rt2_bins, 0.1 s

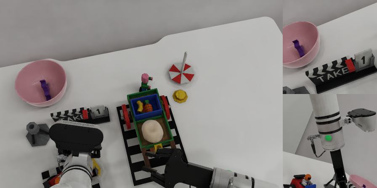R 267 8 155, 53 84 -11, 78 -43 45, 28. L 374 152 94, 63 -3 -78, -31 -93 -22, 42. Camera 111 68 804, 45 -11 -89, -25 -97 0

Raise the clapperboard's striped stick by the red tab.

0 128 128 128 128 128 128 138 132 127 126 119 119 136 68
